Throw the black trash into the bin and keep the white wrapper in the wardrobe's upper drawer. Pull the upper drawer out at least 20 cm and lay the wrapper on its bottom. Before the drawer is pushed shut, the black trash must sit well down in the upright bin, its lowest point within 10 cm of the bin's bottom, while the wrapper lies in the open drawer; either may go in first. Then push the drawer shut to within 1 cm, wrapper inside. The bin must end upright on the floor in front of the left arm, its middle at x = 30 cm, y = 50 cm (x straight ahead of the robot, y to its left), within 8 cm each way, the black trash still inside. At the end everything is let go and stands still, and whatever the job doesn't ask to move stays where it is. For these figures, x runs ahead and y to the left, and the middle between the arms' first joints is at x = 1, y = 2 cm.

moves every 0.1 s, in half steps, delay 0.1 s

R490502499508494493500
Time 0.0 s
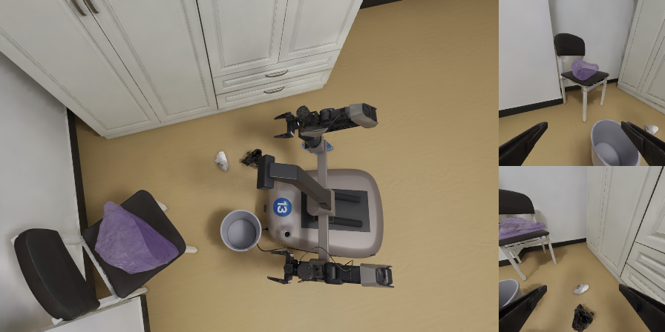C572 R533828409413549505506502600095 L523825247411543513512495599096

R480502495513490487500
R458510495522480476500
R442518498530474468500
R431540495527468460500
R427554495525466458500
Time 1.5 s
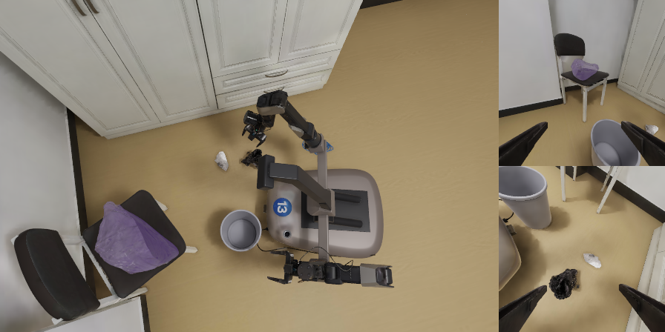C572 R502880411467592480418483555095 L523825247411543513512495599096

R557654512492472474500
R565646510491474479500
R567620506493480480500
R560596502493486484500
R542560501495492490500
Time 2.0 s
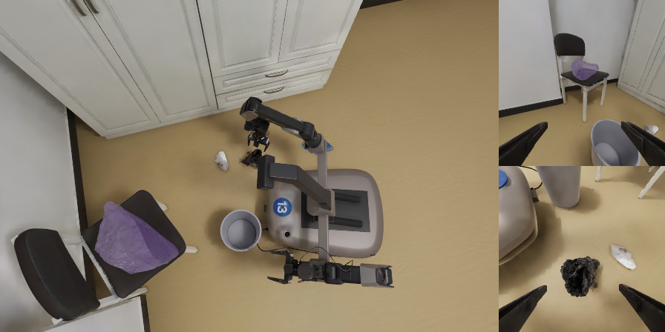C572 R514909412487594469406498535095 L523825247411543513512495599096

R528538502498496494500
R512518503
R500506504
R496500504
R494500502
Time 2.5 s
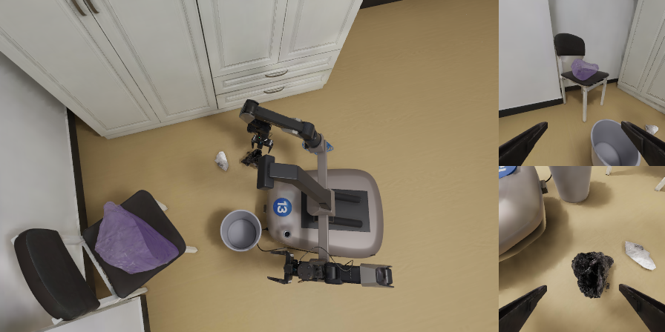C572 R519914412490594468406502533095 L523825247411543513512495599096

R494500502
R494500502
R494498502
hold
hold
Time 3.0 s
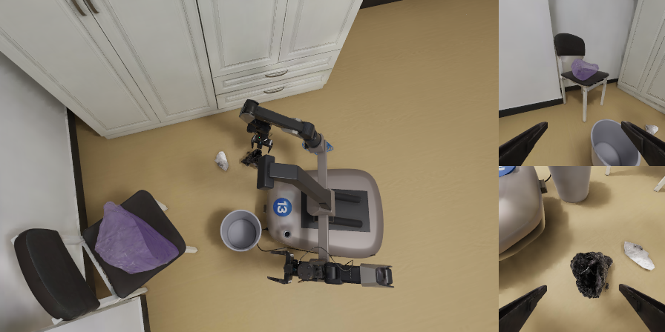C572 R518914412490594468406501533095 L523825247411543513512495599096

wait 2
R492520497500498500500
R483540491
R485556483500496498500
R492562476
R498564474
R502564474
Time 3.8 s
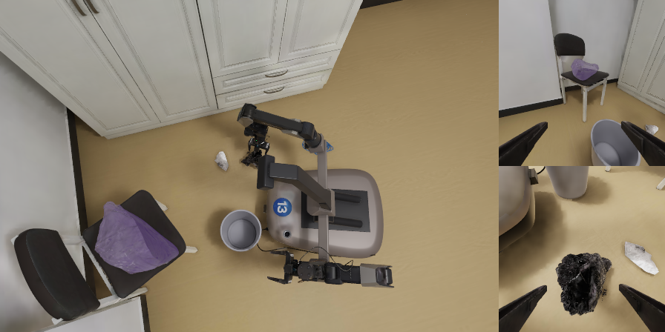C572 R513924410489594468405499532095 L523825247411543513512495599096

R506558476
R505550480
R507532487498498498494
R505514492500498498494
R506504496500500498488
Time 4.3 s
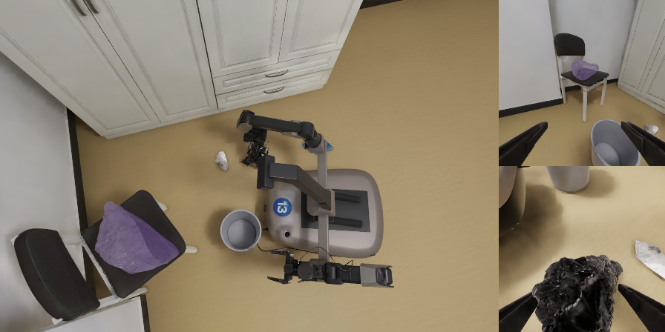C572 R513933407490594467405501531090 L523825247411543513512495599096

R502502496500500500488
R502502498500500500488
R504502498500500500488
R504502498500500498488
R504502498500500498488
